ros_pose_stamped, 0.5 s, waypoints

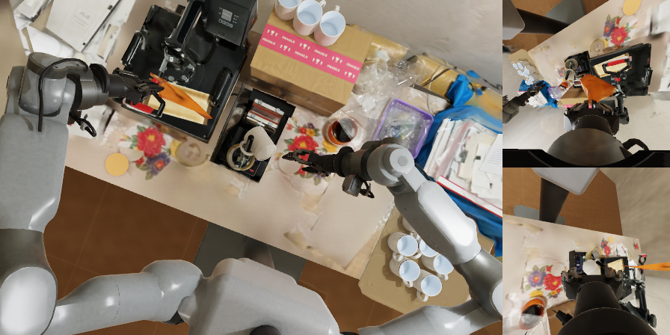R 392 53 348, -17 58 -80, 6 82 58, 88. L 423 443 524, 39 -37 -84, 32 91 -25, 10. Camera 284 145 1331, 5 2 -100, 37 -93 0
right_pose: {position: {x: 0.3916, y: 0.0526, z: 0.3478}, orientation: {x: -0.003, y: -0.949, z: -0.303, w: 0.090}}
right_gripper: {position: 0.0883}
left_pose: {position: {x: 0.4226, y: 0.4431, z: 0.5239}, orientation: {x: 0.131, y: 0.951, z: -0.161, w: 0.229}}
left_gripper: {position: 0.0102}

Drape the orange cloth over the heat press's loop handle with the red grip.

right_pose: {position: {x: 0.3916, y: 0.0526, z: 0.3478}, orientation: {x: -0.003, y: -0.949, z: -0.303, w: 0.089}}
right_gripper: {position: 0.0894}
left_pose: {position: {x: 0.4182, y: 0.4716, z: 0.5182}, orientation: {x: 0.110, y: 0.956, z: -0.151, w: 0.225}}
left_gripper: {position: 0.0000}
